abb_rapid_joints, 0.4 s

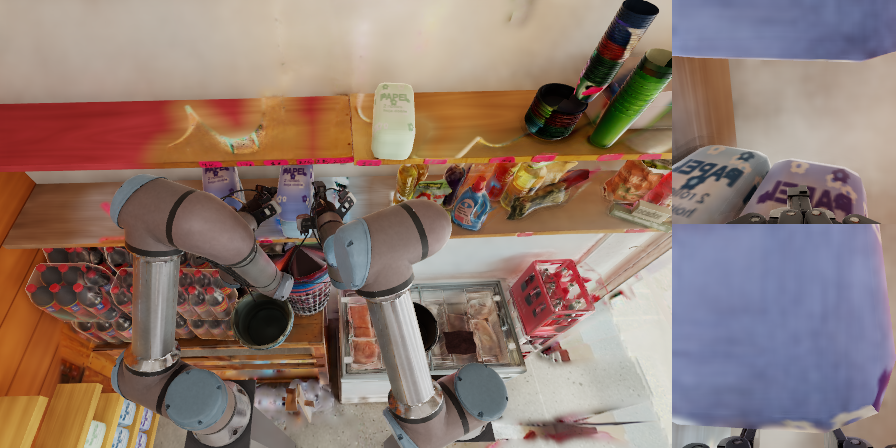R joints 113 -50 116 -230 -99 98, 618 54 163, 93 21 -29, 30 -1 95, 47. L joints 67 -54 132 -242 -88 85, 621 192 166, 90 -35 -27, 28 -2 96, 0. Camera -160 0 1096, 57 0 -82, -2 -100 -1
T_ROB_R: MoveAbsJ [113.3,-49.9,116.4,-229.7,-99.3,98.1], vmax, fine, tool0;
T_ROB_R: g_MoveTo 47.3;
T_ROB_L: MoveAbsJ [67.0,-54.3,132.0,-241.9,-87.8,84.9], vmax, fine, tool0;
T_ROB_L: g_MoveTo 0.1;

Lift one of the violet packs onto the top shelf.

T_ROB_R: MoveAbsJ [114.0,-49.7,115.7,-229.2,-99.8,98.4], vmax, fine, tool0;
T_ROB_R: g_MoveTo 47.5;
T_ROB_L: MoveAbsJ [66.1,-54.3,132.0,-241.8,-86.9,84.6], vmax, fine, tool0;
T_ROB_L: g_MoveTo 0.0;
